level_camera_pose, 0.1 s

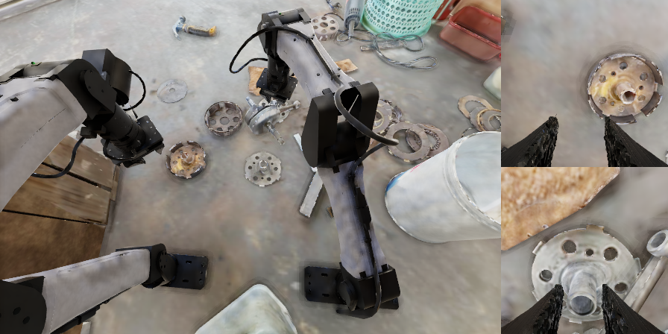R 59 516 438, 1 99 11, 90 4 -43, 34. L -257 434 216, -9 99 10, 81 2 59, 42. Camera 554, -3 92 38, 100 3 0
R515629360501599511590504457034 L436608304491599510581502559042

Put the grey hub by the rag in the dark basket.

R515629360501599511590504457030
